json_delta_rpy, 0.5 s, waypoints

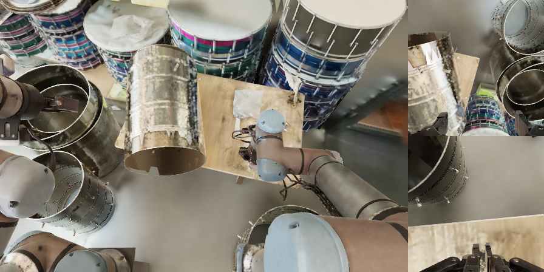R 376 -205 54, 0 0 -100, 35 94 0, 10. L 373 360 433, 49 -1 -87, 1 100 -1, 87. Camera 4 -4 954, 48 -1 -88, -1 -100 1

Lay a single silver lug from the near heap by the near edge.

{"right": {"position": {"x": -11.9, "y": 22.1, "z": -40.0}, "rotation": {"roll": 0.0, "pitch": -0.1, "yaw": 6.7}, "grip": 0.34}}
